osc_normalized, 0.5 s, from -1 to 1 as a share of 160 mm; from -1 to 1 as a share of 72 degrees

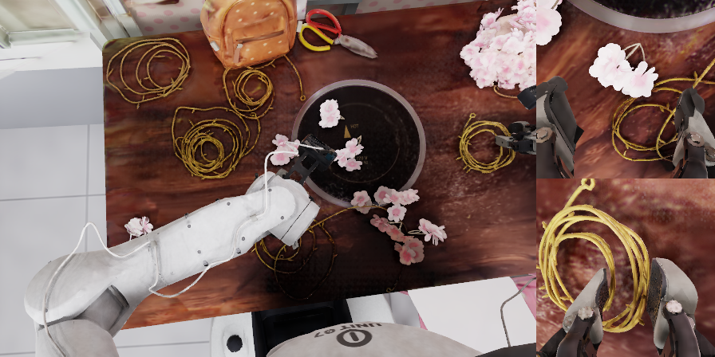R 394 -502 37, 39 33 -86, 25 -94 -25, 34. L 335 -8 72, 19 -21 -96, -73 -68 1, 84. Camera 227 73 930, 18 -3 -98, -16 -99 0

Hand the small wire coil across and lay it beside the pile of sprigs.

[0.003, -0.002, -0.057, 0.000, 0.000, 0.000, 1.00, 0.005, 0.003, 0.001, 0.003, -0.003, -0.002, -0.41]
